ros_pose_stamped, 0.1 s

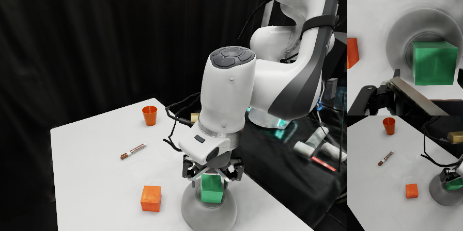R 478 160 127, -1 0 -100, -80 60 1, 78. Camera 705 357 554, -43 -71 -56, -85 53 -2
pose: {position: {x: 0.4785, y: 0.1595, z: 0.1270}, orientation: {x: 0.450, y: -0.893, z: -0.004, w: 0.005}}
gripper: {position: 0.0783}

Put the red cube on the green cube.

pose: {position: {x: 0.5059, y: 0.1294, z: 0.1626}, orientation: {x: 0.451, y: -0.893, z: 0.001, w: 0.002}}
gripper: {position: 0.0776}
